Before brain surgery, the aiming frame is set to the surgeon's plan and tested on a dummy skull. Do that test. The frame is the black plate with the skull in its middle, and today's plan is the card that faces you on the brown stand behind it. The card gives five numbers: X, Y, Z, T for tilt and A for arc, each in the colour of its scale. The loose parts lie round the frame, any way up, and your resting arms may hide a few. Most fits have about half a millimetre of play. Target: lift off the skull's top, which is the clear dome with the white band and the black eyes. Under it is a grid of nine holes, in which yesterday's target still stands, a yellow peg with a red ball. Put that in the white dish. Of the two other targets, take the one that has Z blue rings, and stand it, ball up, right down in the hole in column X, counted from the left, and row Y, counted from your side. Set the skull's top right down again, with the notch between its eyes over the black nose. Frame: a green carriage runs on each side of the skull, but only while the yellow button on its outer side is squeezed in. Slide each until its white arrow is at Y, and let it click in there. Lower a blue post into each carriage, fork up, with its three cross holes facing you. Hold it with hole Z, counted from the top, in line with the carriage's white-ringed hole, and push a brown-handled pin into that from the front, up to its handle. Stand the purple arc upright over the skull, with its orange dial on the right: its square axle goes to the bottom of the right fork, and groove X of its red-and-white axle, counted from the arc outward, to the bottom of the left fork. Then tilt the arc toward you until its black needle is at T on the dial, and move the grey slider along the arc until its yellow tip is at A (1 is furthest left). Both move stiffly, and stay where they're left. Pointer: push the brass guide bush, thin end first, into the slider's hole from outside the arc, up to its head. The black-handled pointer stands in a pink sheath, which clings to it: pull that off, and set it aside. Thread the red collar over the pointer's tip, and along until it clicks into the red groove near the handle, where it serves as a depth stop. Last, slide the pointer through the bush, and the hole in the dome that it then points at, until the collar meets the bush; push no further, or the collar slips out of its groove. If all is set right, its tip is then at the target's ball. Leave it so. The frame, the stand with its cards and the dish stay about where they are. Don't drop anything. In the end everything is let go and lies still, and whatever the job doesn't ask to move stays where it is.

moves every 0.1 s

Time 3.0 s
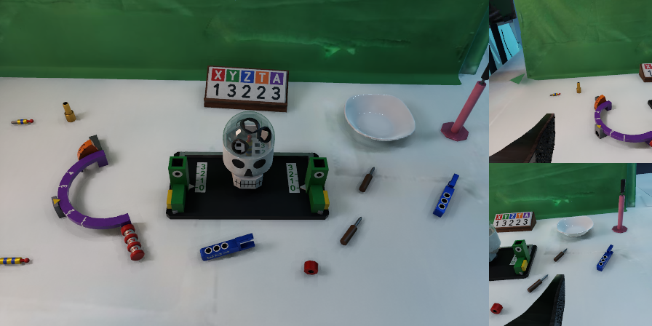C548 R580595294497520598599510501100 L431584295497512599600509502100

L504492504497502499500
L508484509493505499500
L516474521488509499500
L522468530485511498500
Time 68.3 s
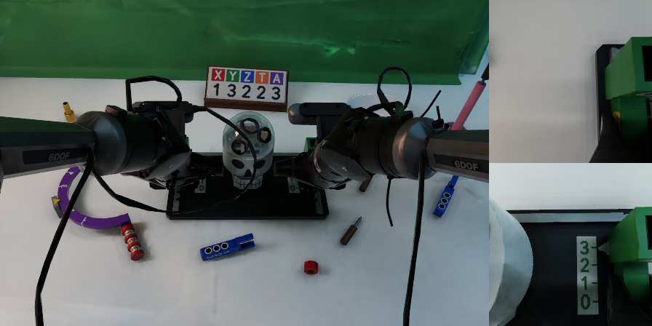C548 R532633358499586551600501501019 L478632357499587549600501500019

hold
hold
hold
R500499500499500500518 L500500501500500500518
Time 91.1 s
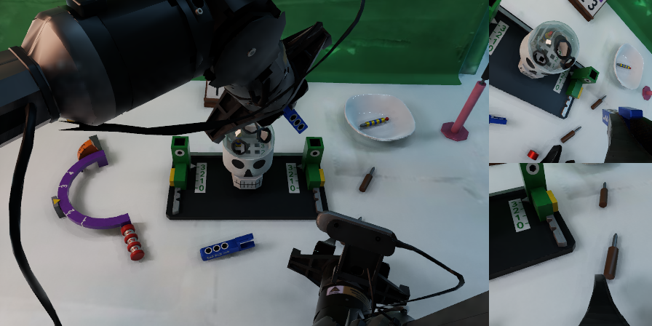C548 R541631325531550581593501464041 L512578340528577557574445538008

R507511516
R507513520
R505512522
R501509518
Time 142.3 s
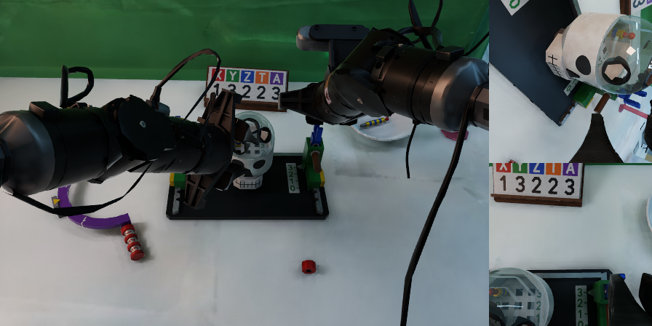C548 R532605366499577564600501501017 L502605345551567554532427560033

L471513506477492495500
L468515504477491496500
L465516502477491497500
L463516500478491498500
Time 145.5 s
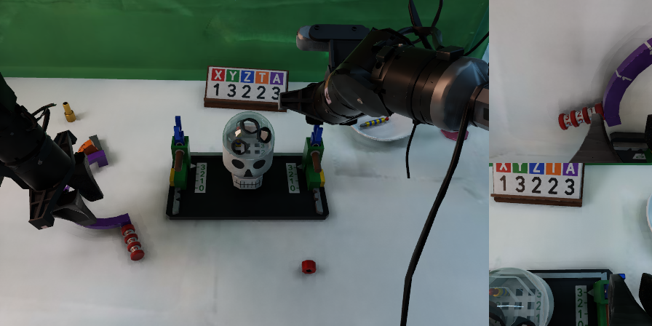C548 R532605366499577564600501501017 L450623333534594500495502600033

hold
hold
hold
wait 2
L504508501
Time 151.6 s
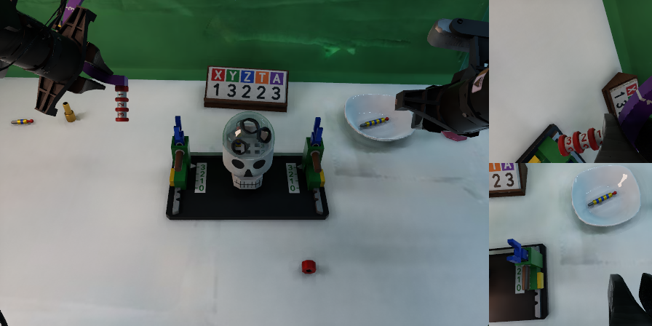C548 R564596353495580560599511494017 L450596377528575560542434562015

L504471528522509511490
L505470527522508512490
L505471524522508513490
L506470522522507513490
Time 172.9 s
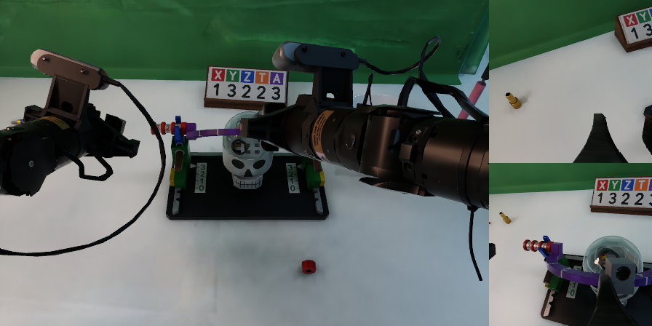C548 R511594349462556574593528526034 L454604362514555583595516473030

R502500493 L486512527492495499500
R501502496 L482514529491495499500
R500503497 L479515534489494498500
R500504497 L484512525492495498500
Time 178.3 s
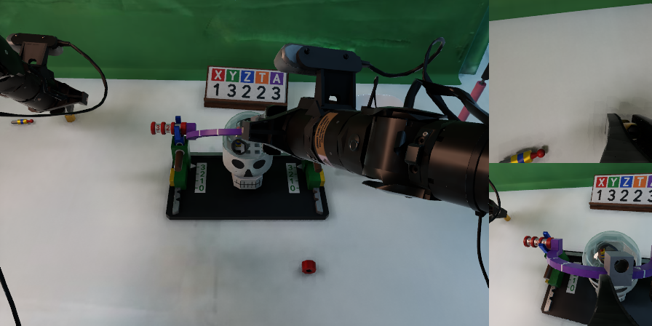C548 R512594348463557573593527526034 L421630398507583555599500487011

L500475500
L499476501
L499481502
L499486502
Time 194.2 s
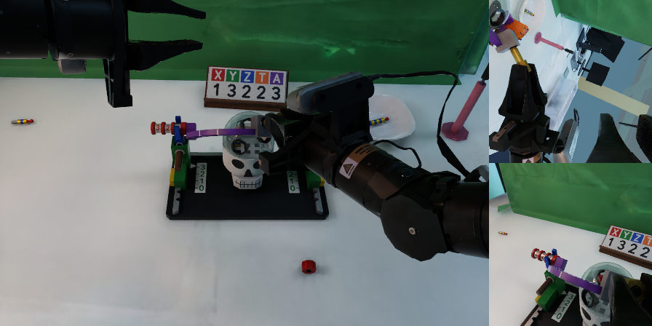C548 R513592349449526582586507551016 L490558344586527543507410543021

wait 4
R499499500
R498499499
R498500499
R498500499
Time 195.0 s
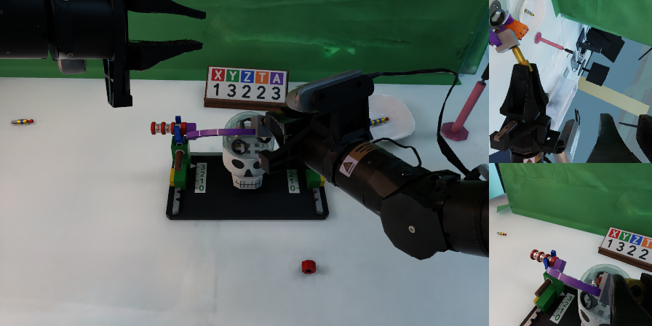C548 R513591350449526582586506551016 L490558344586527543507410543021

R498501499
R498501498
R498501498
R499501499
hold
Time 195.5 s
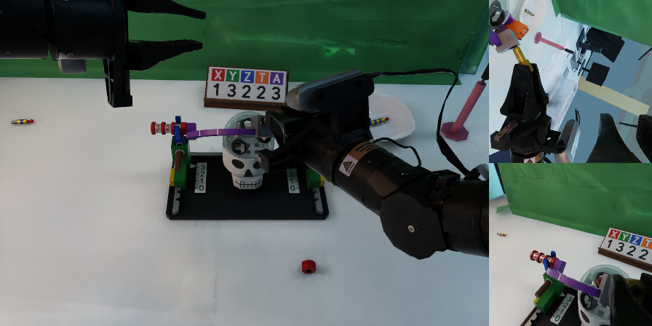C548 R512591350450526582586506551016 L490558344586527543507410543021

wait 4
R499501499
R499501498
R499501498
hold
hold
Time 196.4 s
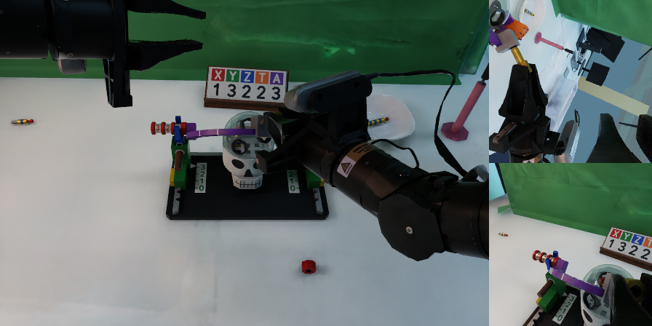C548 R512591349449526582586507551016 L490558344586527543507410543021

hold
R501502500
R500502501
R500503502
R500503502
R499502502
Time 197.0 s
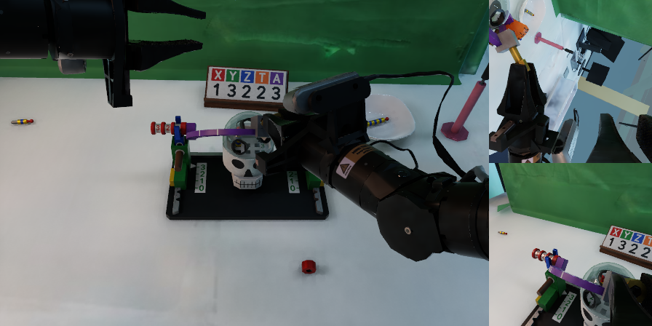C548 R512592349449527582586507551016 L490558344586527543507410543021

R499501503
R499502503
R499502503
R499502503
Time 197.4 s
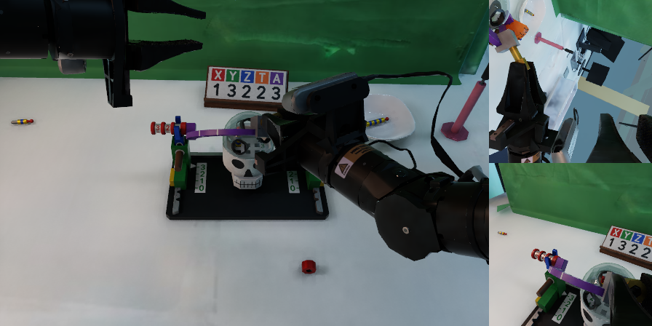C548 R512592350450526582586506551016 L490558344586527543507410543021

R499502502
R499501502
hold
hold
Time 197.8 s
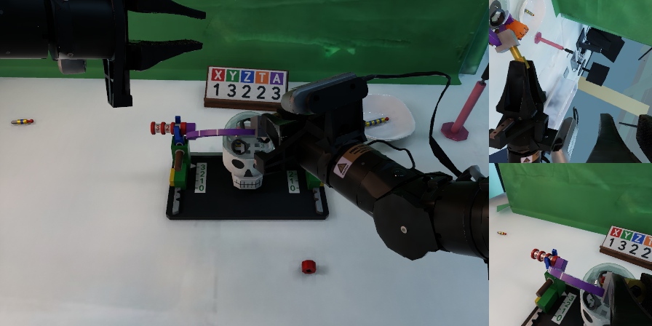C548 R511592350450526582586506551016 L490558344586527543507410543021

hold
hold
hold
R498502501
R497504503
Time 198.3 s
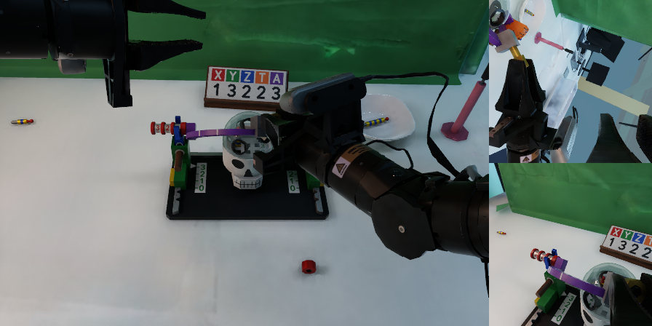C548 R511593350450526582586506551016 L490558344586527543507410543021

R496505504
R496505505
R498504503
R498504503501499501500
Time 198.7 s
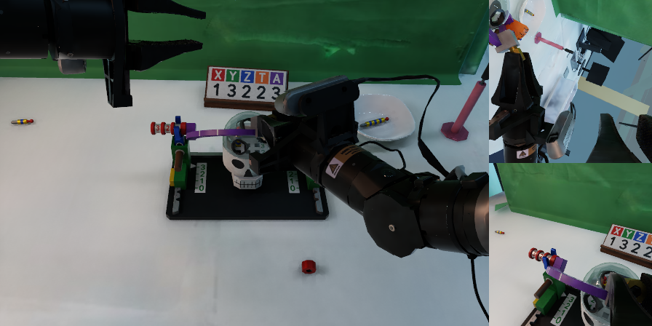C548 R510595352450526582586507550016 L490558344586527543507410543021

R497504503
R497503503
R498502501
R499502500
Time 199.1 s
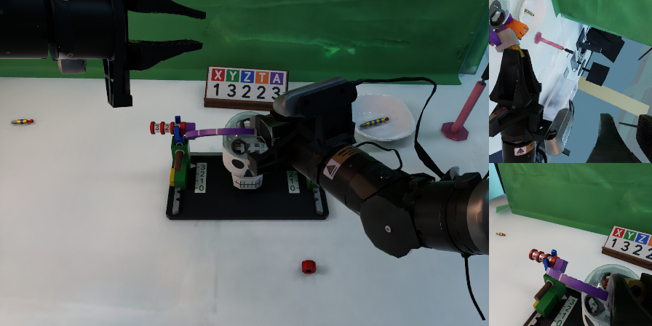C548 R510595353449525582586507551016 L490558344586527543507410543021

hold
hold
hold
hold
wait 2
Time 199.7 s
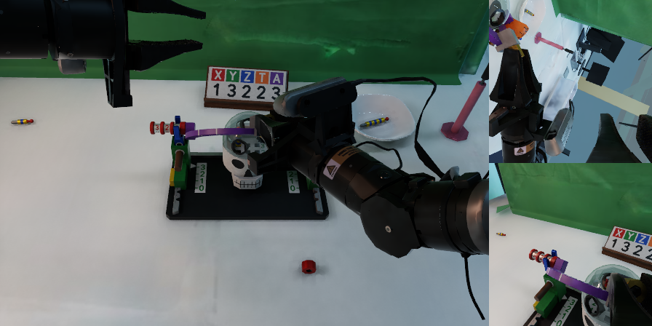C548 R510595353449525582586507551016 L490558344586527543507410543021

R499501500500500499514
R500501500500500499511
R500500500500501500505
R501498500
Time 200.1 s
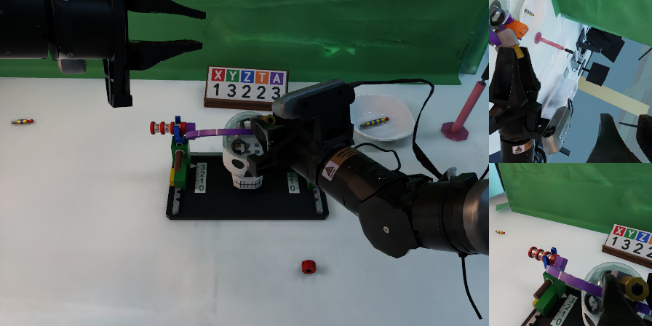C548 R509596353449525582586507551027 L490558344586527543507410543021

R501498500
R501497500
R506495492
R511493484
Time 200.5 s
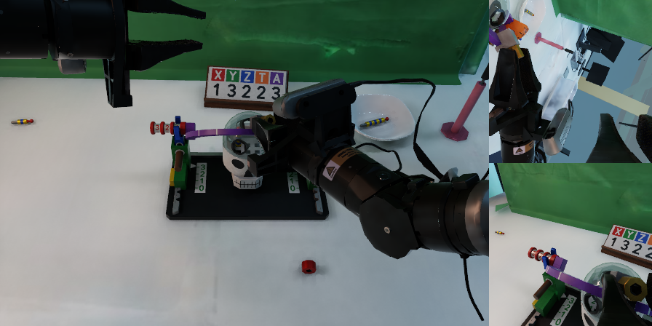C548 R510596352449525582586506551027 L490558344586527543507410543021

R515493477
R517494474
R521492493498503499500
R526490513496506497500
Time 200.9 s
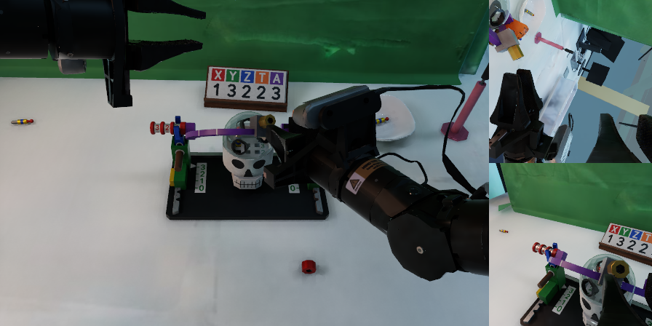C548 R514593346449525582586507551027 L490558344586527543507410543021

R526491522495507497500
R531491526494508496505
R534492526493508496505
R538492526492509495500
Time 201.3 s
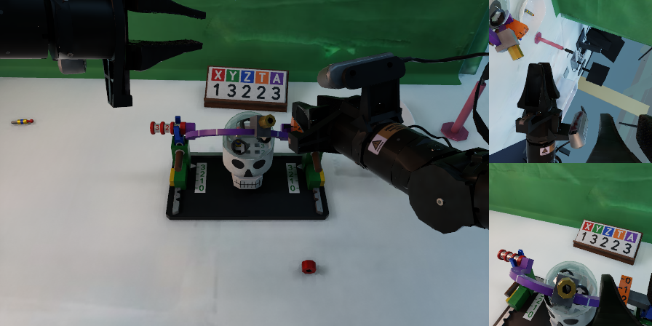C548 R525590355459534585591507541031 L490558344586527543507410543021

R527495517494506496500
R529497513494506496500
R534499514493506495500
R542500517491508495500
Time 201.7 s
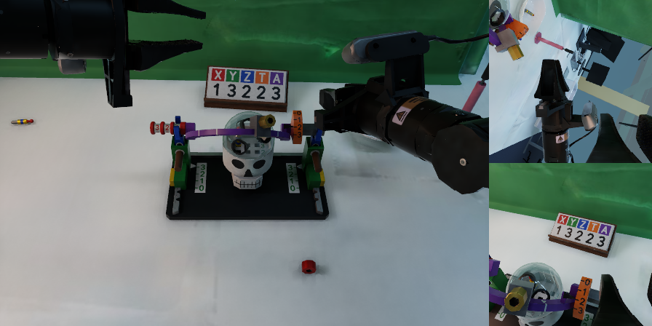C548 R535590360467542584594505534031 L490558344586527543507410543021

R531499512494506496500
R531503509493506496500
R535506510492506496500
R542508512490508495500
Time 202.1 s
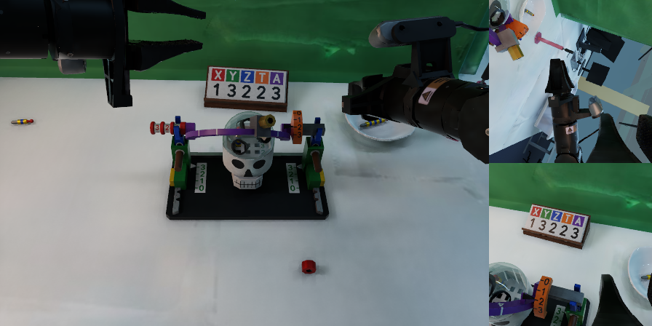C548 R544590363474549583596504528031 L490558344586527543507410543021

R532508509492505496500
R532511509491505497500
R535512511490506498500
R541513513489507498500
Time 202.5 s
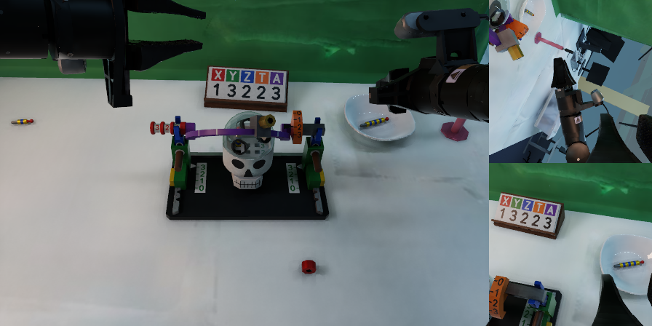C548 R557593368482559579598502520031 L490558344586527543507410543021

R530510509492505498500
R530509510493504498500
R533509514492505498500
R541509517491507498500
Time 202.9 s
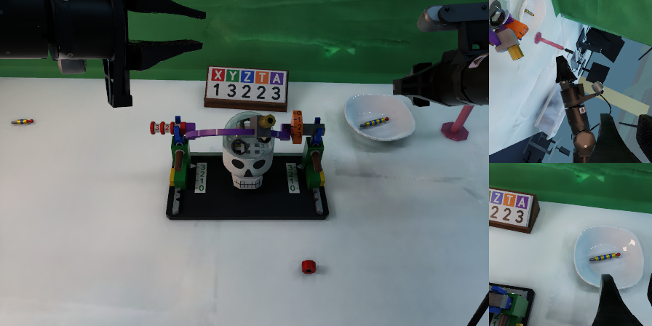C548 R565595371487564576599501516031 L490558344586527543507410543021

R530507511493505499500
R530506511494505499500
R534505514494505499500
R541505518493506499500
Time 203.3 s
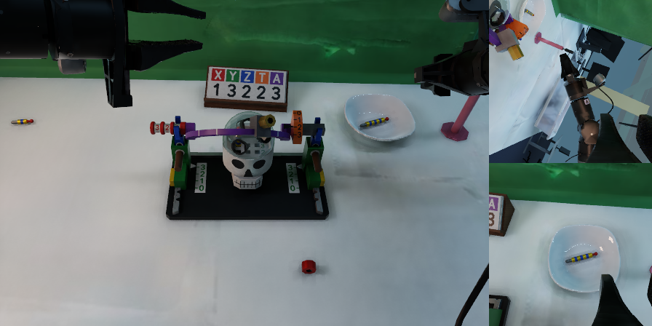C548 R577597377492570571600502509031 L490558344586527543507410543021

R531505512495504499500
R531504511495504499500
R534502512495504499500
R539501514495505499500
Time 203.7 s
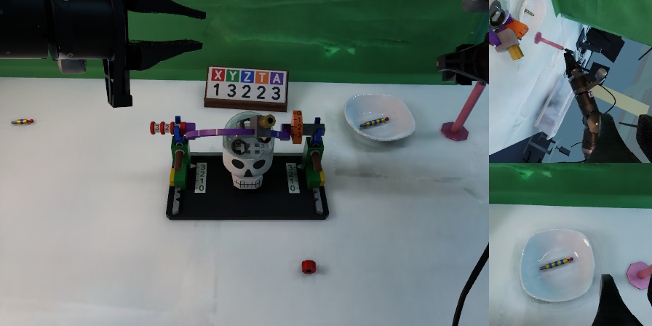C548 R587597382496573569600501504031 L490558344586527543507410543021

R531501510496504499500
R527502507496503500500
R524501505497503499500
R524501505497503499500
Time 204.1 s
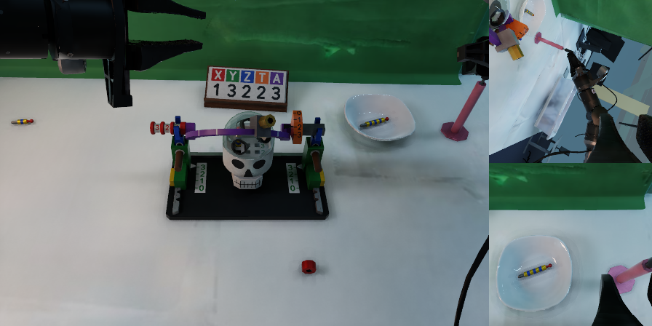C548 R595597385499575567600501501031 L490558344586527543507410543021

R521501504497503499500
R518501503497502500500
R516502501498502500500
R515502500
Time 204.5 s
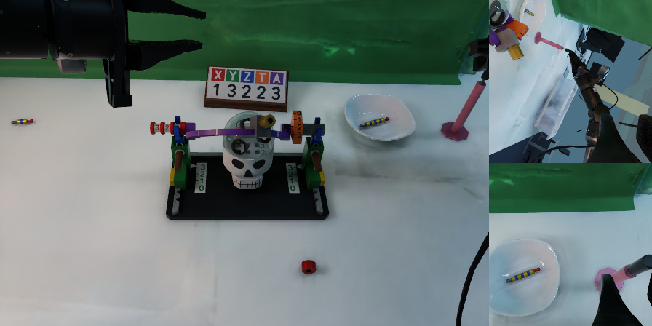C548 R600597387500575566600501499031 L490558344586527543507410543021

R514501501498502499500
R513501501
R513501501
R511502499
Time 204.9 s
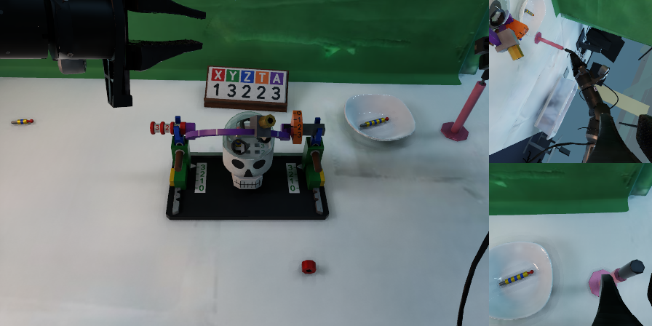C548 R603596388501576565600501498031 L490558344586527543507410543021

R508502499
R506501498
R505501498
R504501498
R505501498
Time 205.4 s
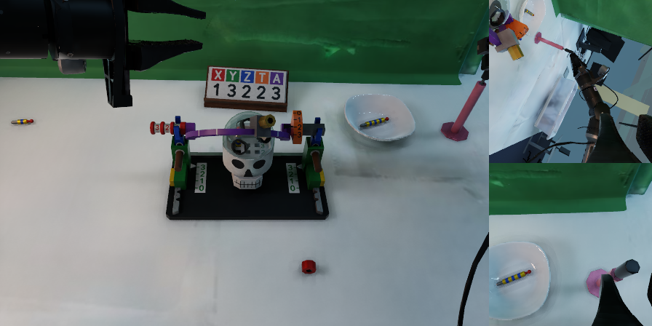C548 R603597388501576565600501498031 L490558344586527543507410543021

R504501498
R503501499
hold
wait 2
R501503503500493500500
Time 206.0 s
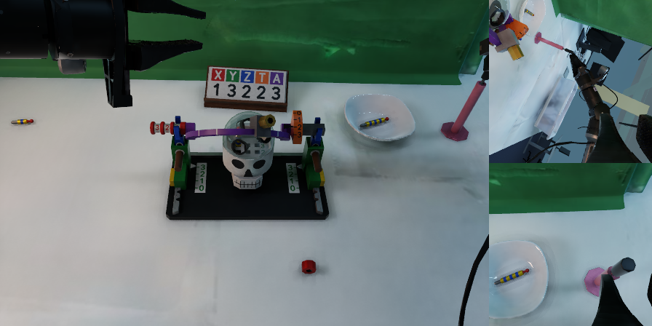C548 R604597388501577564600500498031 L490558344586527543507410543021

R501506505500486500500
R501508507500481500500
R499509507500479501500
R496510509500484501500
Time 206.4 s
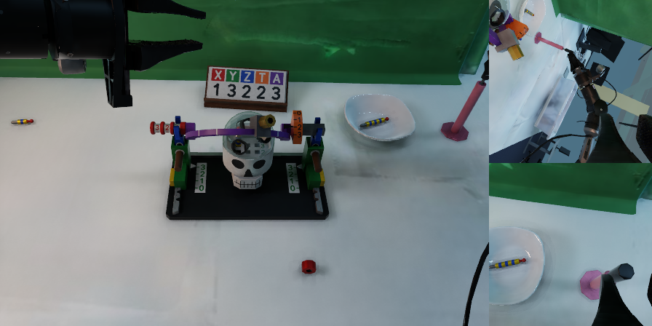C548 R606600390490577563598499517031 L490558344586527543507410543021

R494511511500489502500
R492510510500495502500
R492508508501497502500
R493503505
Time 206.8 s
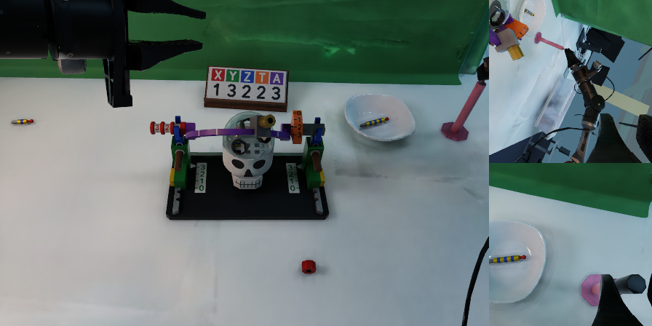C548 R606604392485578561597500524031 L490558344586527543507410543021

R494499504
R494497504
R494497503
R494497503
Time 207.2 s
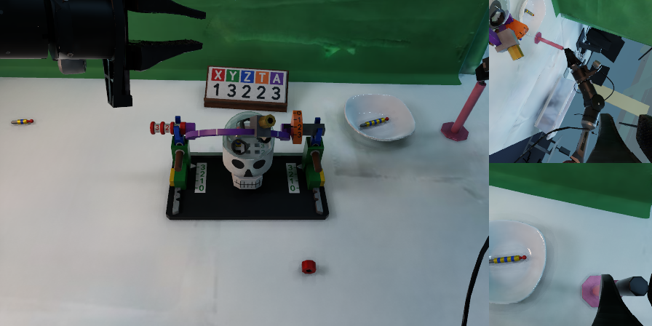C548 R606604392484577561597500524031 L490558344586527543507410543021

R494498503
R495498502501500501468
R497498502501500500468
R498499501500500500483
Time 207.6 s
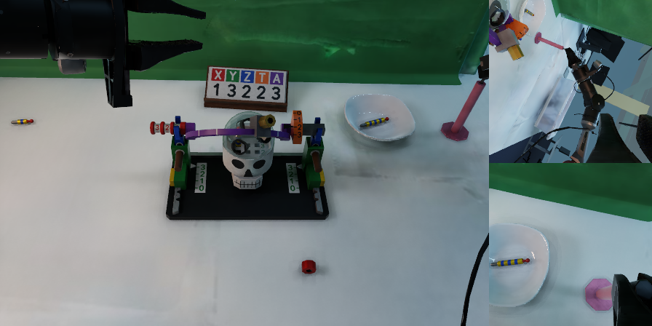C548 R604604393484577562597501525011 L490558344586527543507410543021

R499499500500500500489
R500499500500501500489
R500500500500501500489
R501493500
R501488499
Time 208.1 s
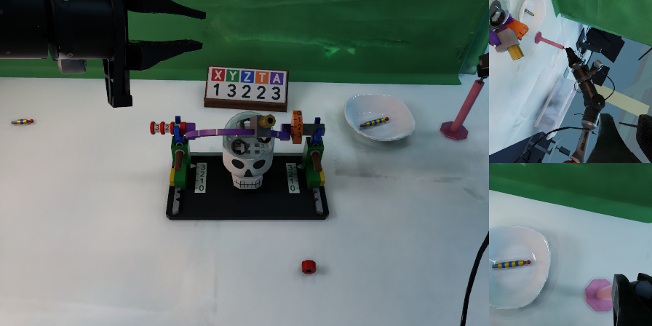C548 R604603394484576563597501524011 L490558344586527543507410543021

R501483499
R501481498
R502486497
R502494497
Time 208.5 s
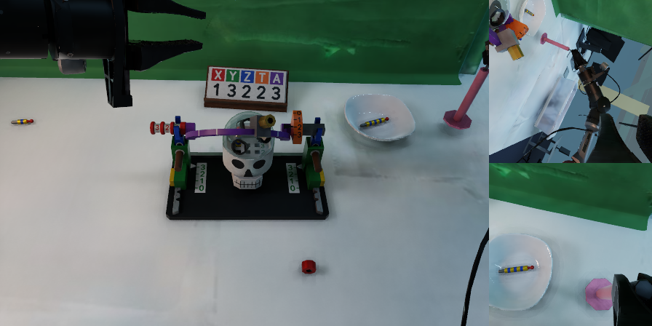C548 R604597394484576563597501524011 L490558344586527543507410543021

R502500497
R502501497
R503500498
R502500498
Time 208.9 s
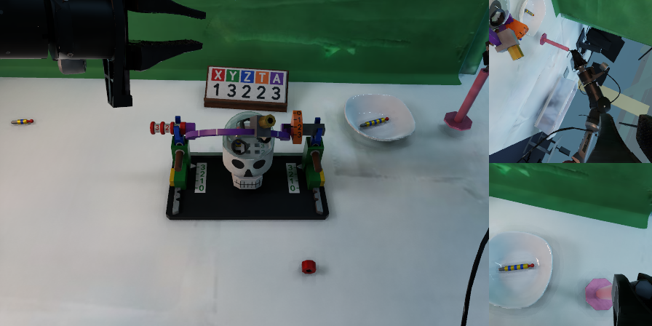C548 R604598393484576562597501524011 L490558344586527543507410543021

R502499499
hold
hold
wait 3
R492492496500503500490 L508497496503502502500
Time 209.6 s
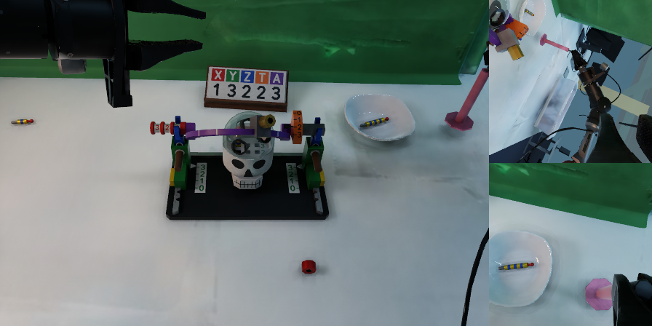C548 R604597393484577562597501524011 L490558344586527543507410543021

R483485493501506499490 L515494492505504504500
R472480487502509499490 L522493488508506506513
R464477484503509499490 L526492486510508508513
R461479481503510499490 L528492485511508508506
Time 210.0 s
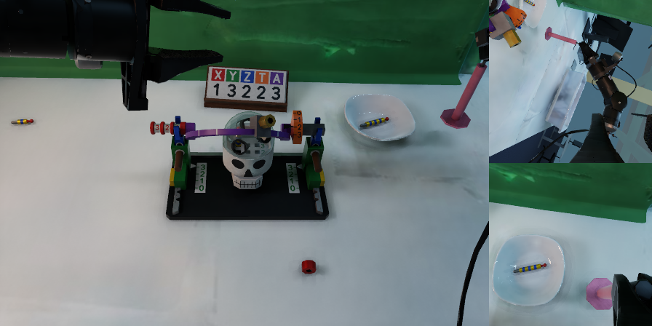C548 R596591388491577564599500514011 L497557339588530538515408536033

R474486487503507500490 L519494491509505506500
R477492483502506500490 L518498492509505507500
R476496478502506500490 L520502491509505508500
R471497472502506500490 L525504489510506509500
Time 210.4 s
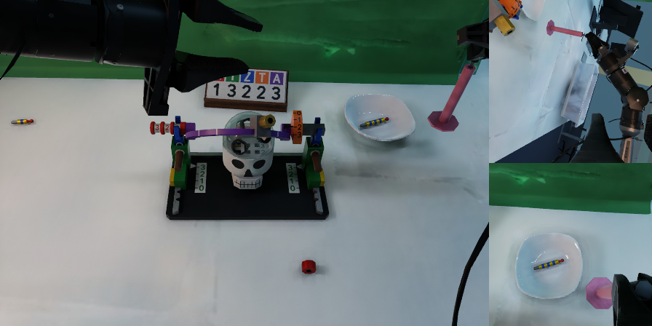C548 R588589382496576565600500506011 L504557335588533534525407527033

R475497479502504500490 L519503492508505507500
R477500478502503500490 L518507494508504508500
R478505473502503500490 L519513494509505509500
R476508467502503501490 L523518494509505511500
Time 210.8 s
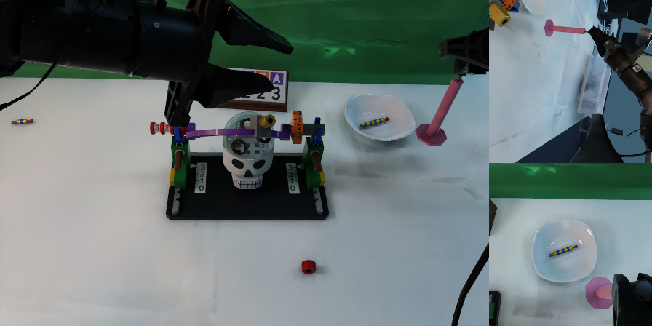C548 R581589373500576565600500501011 L510559331587538532534408517033

R480506476 L518515497507504508500
R481508476501501501490 L517522499506503509500
R481511472 L518527500507504510500
R480515466 L520533499508505513500
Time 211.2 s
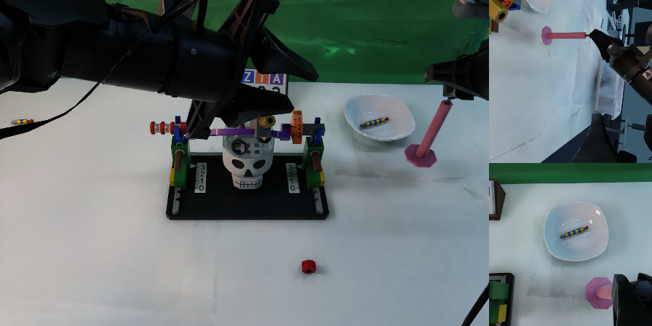C548 R575592363500576565600501499011 L516565329585544530543410508033

R485511476 L515528500505503510500
R487510479500499500490 L515532501506503511500
R488511478 L516537501508503512500
R488512477500499501490 L517539501508504513500
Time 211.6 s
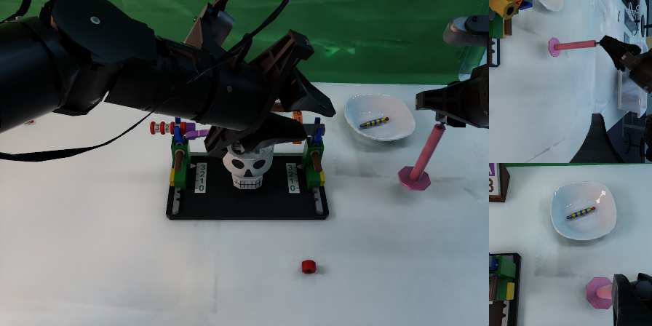C548 R572595356501577564600501498011 L520572328581550530552415501033

R490513484 L517542502509504514500
R493513491 L517544504510504514500
R494511495 L515540504510504513500
R495512497 L514541505511504513500
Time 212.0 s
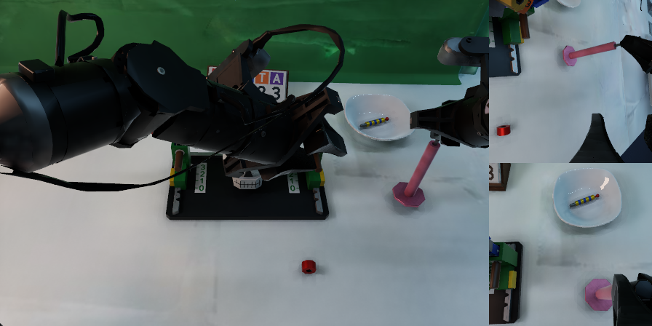C548 R570600352500577564600501498011 L526586328574559531565425489033

R495514498 L515542506512505513500
R496513499 L513538506511504512500
R496510499 L514539507512504512500
R496508499 L516540508514505512500
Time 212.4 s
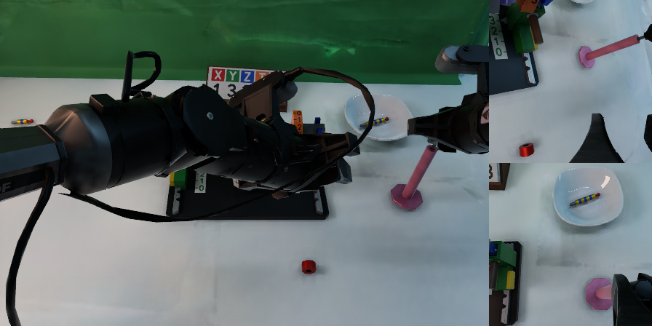C548 R570602352500576565600502498012 L530598330568564535572435477033

R496506499 L513533507512504510500
R496506498 L514534508514505511500
R496506498 L517536511516505511500
R496506498 L514527509513504508500
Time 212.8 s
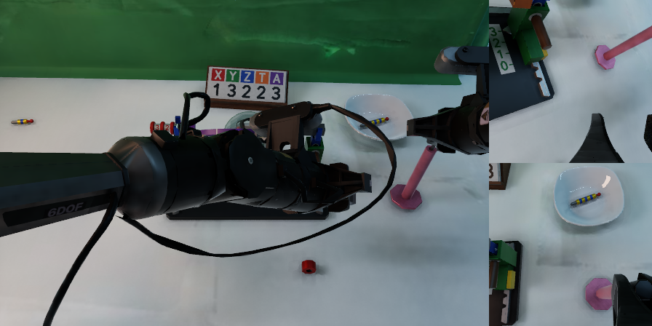C548 R570602352500576565600502498012 L534607331564566539577446466033

R497505499 L517525511515505508500
R498504499 L521525514518505507500
R499502500 L526527517522506507500
L528527517523507507500
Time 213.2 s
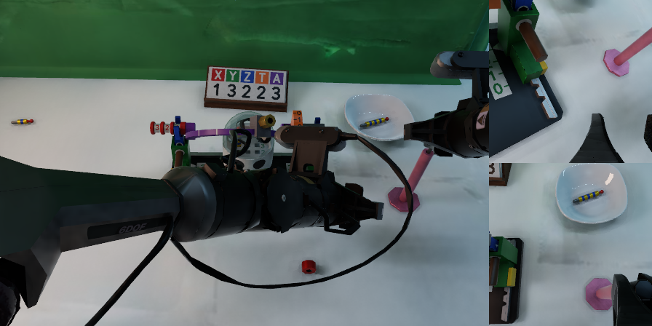C548 R569603352500576565600501499012 L540618335560564548579463452033

L530522517524507505500
L531517517524507503500
L533512517524506501500
L533508516524506500500
